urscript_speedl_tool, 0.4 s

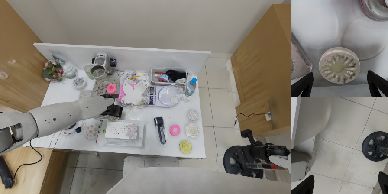R 512 801 41, -4 99 15, 96 -1 28, 89. L -199 893 266, -1 100 0, 99 1 -16, 75. Base. Head 0 66. Camera 936, 0 92 40, 100 -1 0

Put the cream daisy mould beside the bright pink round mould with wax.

speedl(in_tool([0.000, 0.000, 0.000, 0.00, 0.00, 0.00]), a=5) # right
rq_move(1) # right
speedl(in_tool([-0.001, -0.004, 0.030, -0.02, 0.03, 0.00]), a=5) # left
rq_move(39) # left
set_base([0.000, 0.000, 0.000])
set_head([0.00, 0.00])
